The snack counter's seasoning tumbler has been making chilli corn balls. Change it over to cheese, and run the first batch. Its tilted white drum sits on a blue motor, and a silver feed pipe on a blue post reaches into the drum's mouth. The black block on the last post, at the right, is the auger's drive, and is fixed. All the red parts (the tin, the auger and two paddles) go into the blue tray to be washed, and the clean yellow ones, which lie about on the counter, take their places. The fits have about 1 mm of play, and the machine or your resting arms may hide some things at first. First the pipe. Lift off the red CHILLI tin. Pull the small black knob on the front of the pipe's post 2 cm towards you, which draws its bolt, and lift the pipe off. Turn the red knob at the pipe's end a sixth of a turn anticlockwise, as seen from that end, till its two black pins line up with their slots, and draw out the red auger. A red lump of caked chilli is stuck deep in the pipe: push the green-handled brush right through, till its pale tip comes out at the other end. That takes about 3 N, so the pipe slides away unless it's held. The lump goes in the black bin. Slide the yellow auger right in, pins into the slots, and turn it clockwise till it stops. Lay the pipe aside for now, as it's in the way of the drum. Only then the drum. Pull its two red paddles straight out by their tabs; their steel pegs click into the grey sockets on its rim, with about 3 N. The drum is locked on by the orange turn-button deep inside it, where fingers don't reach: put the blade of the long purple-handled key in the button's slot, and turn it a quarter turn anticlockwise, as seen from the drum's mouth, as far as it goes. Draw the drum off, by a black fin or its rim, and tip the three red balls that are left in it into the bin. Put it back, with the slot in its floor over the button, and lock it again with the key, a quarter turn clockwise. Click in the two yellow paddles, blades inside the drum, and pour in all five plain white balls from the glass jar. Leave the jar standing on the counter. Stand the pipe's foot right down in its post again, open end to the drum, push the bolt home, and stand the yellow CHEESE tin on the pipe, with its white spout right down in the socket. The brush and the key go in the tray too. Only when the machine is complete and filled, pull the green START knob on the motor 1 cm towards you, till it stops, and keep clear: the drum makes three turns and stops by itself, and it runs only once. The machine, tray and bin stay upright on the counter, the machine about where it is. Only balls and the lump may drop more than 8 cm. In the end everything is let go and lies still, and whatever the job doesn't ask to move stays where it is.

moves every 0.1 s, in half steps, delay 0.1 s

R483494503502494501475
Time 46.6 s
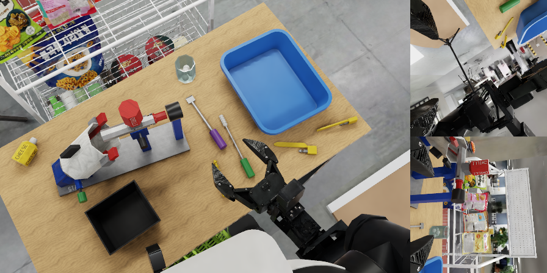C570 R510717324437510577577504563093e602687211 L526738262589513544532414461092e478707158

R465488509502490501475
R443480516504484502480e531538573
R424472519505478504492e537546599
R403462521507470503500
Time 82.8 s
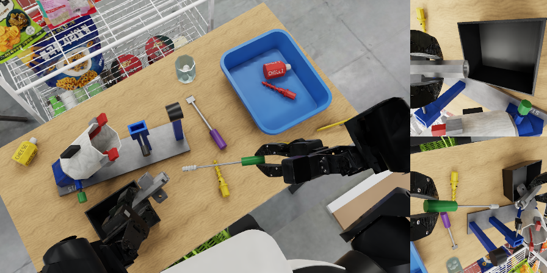C570 R529722323436575515472458586020e614602305 L462735298506578562436455563028e403657209

R456434603515440496490
R458448580510454498490
R462458562506464501490
R464476526500472500490
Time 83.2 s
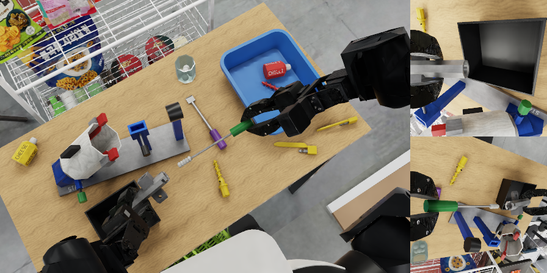C570 R521712337436577495441455567020e612602306 L462735298506578562436455563028e403657209

R466490513500482500490
R466502492500490500490
R470506484
R482504487
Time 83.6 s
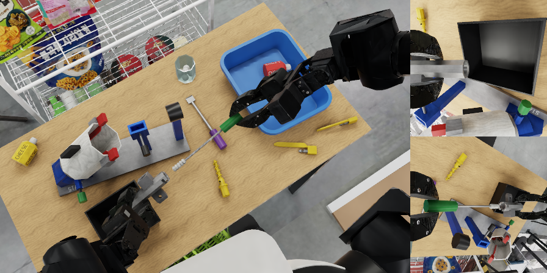C570 R515712338437577490436455562020e611607310 L462735298506578562436455563028e403657209

R493500495
hold
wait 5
R491504496
R484508491501500503490
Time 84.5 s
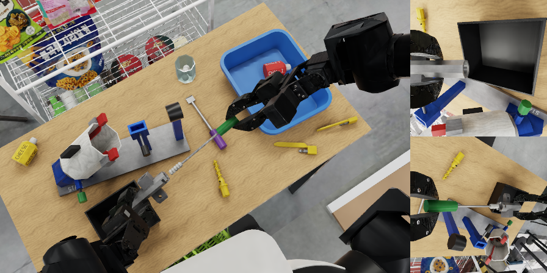C570 R513712336437577490436455562020e610607311 L462735298506578562436455563028e403657209

R480508485
R483508484
R474510480
R469512475
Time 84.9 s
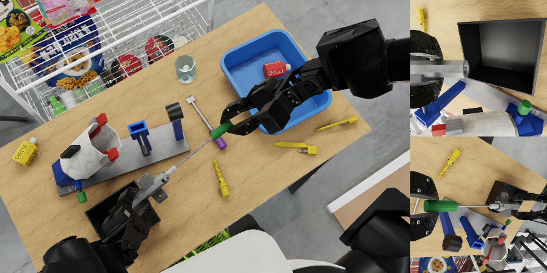C570 R509714334436576490436454562020e609609313 L462735298506578562436455563028e403657209

R460516467
R452518461
R449520458
R449520458
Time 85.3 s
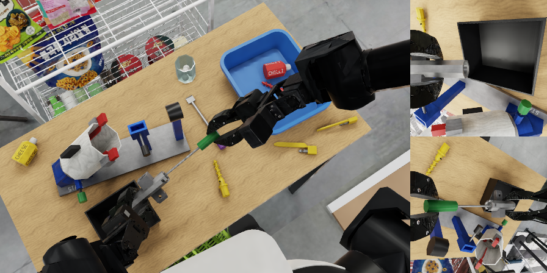C570 R500718327436576491437454562020e603611317 L462735298506578562436455562028e403657209

R449522458e457512529
R449522458e452514529
R450520456
R450520456
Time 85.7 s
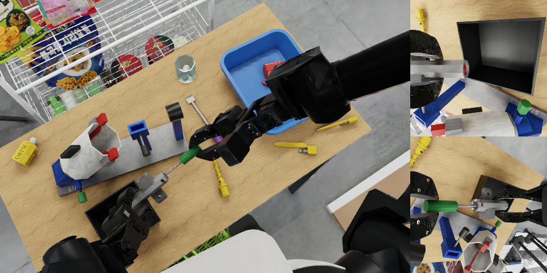C570 R491722321436576491437454562020e595612322 L461735298506578562436455562028e403657209

R459516464
R468512473
R484506486
R494502493
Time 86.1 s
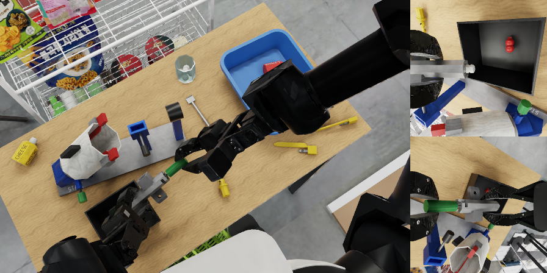C570 R484724315436576490436454562020e586613325 L462735298506578562436455562028e403657209

hold
hold
hold
hold
